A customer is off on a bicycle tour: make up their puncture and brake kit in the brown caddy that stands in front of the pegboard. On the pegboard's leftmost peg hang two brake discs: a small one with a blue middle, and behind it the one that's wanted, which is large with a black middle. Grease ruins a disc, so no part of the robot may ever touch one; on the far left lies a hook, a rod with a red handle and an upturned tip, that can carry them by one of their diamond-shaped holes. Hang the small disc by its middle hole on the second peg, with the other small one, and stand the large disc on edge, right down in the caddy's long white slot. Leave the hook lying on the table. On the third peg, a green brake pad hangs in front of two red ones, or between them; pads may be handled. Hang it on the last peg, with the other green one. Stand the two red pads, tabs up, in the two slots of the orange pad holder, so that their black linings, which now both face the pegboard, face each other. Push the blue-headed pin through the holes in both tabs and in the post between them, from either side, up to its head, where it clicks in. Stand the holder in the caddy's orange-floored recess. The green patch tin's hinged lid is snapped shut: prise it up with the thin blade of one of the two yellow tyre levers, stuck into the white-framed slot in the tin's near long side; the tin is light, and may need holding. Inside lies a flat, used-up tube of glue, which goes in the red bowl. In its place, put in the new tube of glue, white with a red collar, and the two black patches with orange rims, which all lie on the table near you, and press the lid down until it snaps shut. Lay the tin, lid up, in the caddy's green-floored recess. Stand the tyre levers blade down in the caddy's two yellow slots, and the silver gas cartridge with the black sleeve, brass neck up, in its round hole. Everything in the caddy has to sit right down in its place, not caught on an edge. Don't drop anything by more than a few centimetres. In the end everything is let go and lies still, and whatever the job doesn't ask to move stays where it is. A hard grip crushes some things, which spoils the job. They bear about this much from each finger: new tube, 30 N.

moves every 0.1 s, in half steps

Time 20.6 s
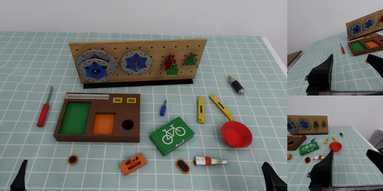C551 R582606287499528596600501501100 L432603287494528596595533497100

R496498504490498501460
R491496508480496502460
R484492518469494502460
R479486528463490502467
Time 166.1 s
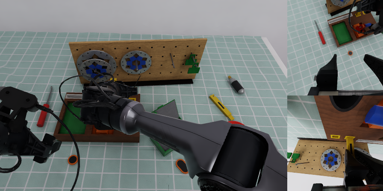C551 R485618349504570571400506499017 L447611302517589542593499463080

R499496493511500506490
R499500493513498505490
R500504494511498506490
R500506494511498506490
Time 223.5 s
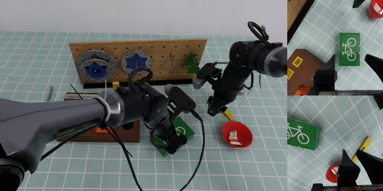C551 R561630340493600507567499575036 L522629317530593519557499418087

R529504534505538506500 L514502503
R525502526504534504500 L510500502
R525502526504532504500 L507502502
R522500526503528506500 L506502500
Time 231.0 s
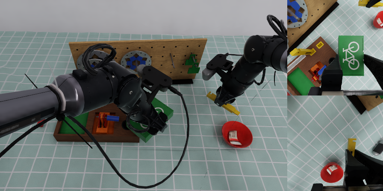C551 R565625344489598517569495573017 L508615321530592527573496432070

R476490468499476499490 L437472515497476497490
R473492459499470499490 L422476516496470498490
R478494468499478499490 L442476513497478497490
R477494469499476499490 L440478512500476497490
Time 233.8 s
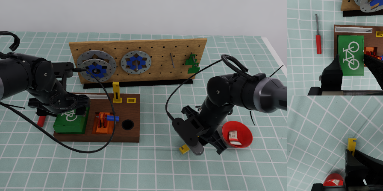C551 R542633311486599492448499585017 L455622328506597525600494500070

R498522489 L503496506
R499520490
R499518490
R499516487
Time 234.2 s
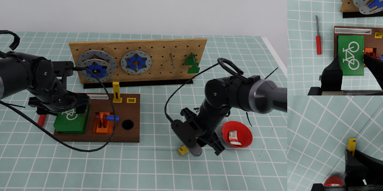C551 R542636311486599492447500585017 L455621328506596526600493500070

R499512487
R499508487
R499506487
R499506487497498500517
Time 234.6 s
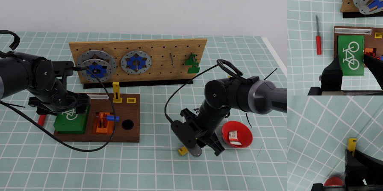C551 R542636311486599492447500585019 L455621328506596526600493500070

R499506487497498500517
R499504490497498500513
R500502494
hold
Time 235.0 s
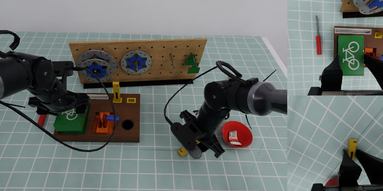C551 R541637310486599491447501585033 L455621328506596526600493500070

hold
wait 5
R501498501506500492500
R503498500511500482500
R506496500518502470500
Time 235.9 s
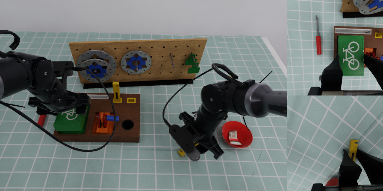C551 R541637309492599492446502584033 L455621328506596526600493500070

R507492502524502464500
R507488504528502460500
R507486507530502459500
R508486509530502459500
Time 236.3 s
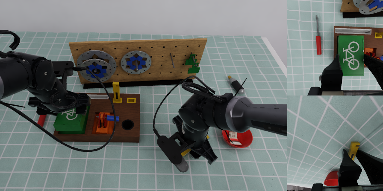C551 R541637309513599507445501584033 L455621328506596526600493500070

R510486507531504457500
R508486509531504457500
R508484512531504457500
R507484513528504463500
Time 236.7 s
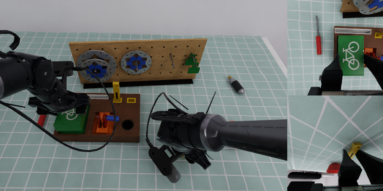C551 R541636308535591521445501584033 L455621328506596526600493500070

R504482513527504467500
R504484513519502479500
R502486511513502488500
R502488511509502495500
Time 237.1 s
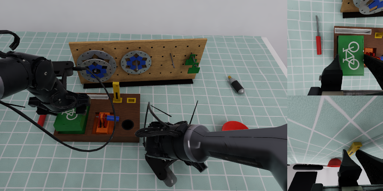C551 R541635308544585528446500584033 L455621328506596526600493500070

R502490511504502496500
R501490510
R503490509
R504492507
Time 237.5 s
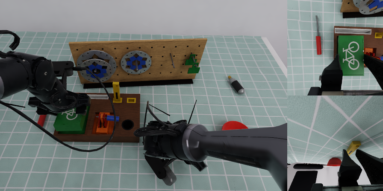C551 R541634309545585529446500584033 L455621328506596526600493500070

R503496506
R501498504
hold
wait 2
R507508504 L503502500497500497490
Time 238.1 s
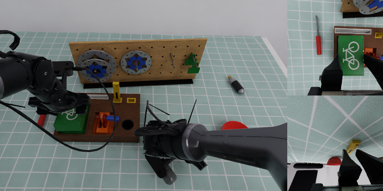C551 R541634310545584529446500584033 L455621328506596526600493500070

R514516509499498501500 L506506497
R515520510 L506512497497500494490
R512522508500498503500 L503516497
R503514503 L501518499
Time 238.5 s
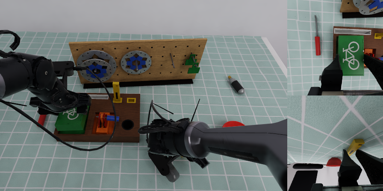C551 R543636311546584529447500585033 L456622329508596526600492501070

R494504500 L500522497
R493500498500498500495 L499522496
R494500500500498500495 L499522499
R494502500500498500494 L500518500499502501490
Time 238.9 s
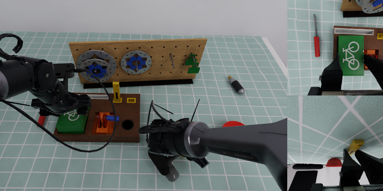C551 R543636312545584529447499585028 L456625330508596526600492501070

R496502498 L503516500500502503490
R496500498500498500474 L503506500506502503490
R494500497500498500475 L503498500511502506490
R497500497500498500484 L504498499514502506490
